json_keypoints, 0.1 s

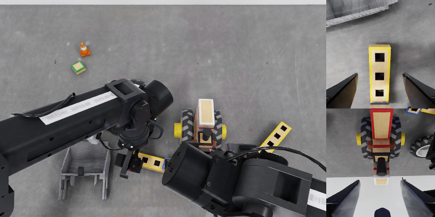R 215 -91 215, 70 -2 -71, 3 100 0, 52. L 262 59 62, 1 -1 -100, 97 -25 1, 58. Camera -3 2 716, 51 0 -86, 1 -100 1
{"right": {"points": [131.0, -88.5, 300.6, 214.1, -126.8, 215.1, 216.3, -55.3, 215.1]}, "left": {"points": [261.3, 59.8, 181.7, 299.9, 49.4, 62.1, 224.6, 68.8, 61.3]}}

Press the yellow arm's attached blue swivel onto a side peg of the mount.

{"right": {"points": [131.0, -88.3, 300.3, 214.1, -126.9, 214.9, 216.4, -55.0, 214.9]}, "left": {"points": [260.5, 59.9, 169.8, 298.7, 50.1, 50.0, 223.8, 69.1, 49.6]}}
